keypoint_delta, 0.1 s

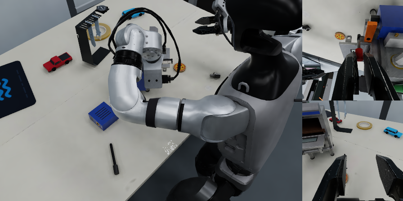R 161 546 754, -92 30 26, 27 0 96, 44. L 15 546 564, 12 86 49, -99 10 5, 10. Camera 711, 0 79 61, 100 0 0

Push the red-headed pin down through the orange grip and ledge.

R500500500499500496501500504 L499494507490495505470500506
